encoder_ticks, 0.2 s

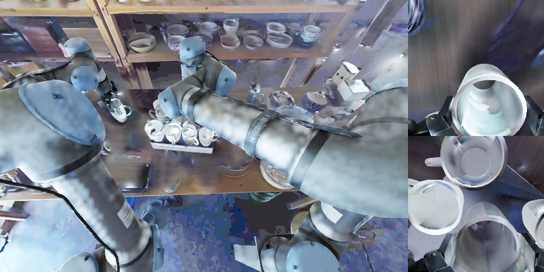R joints -49 -109 -89 -71 90 99, 549 6 175, 0 0 -100, -86 -51 0, 75. L joints -69 -120 -85 -66 90 -68, 673 408 109, 0 0 -100, 100 -5 0, 75. Camera 69 -3 763, 53 -4 -85, -4 -100 2
1491,803,1031,1243,3072,3178,75,1259,688,1084,1301,3074,1280,75

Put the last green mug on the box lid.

1491,808,1037,1231,3072,3178,84,1259,694,1091,1288,3074,1276,34
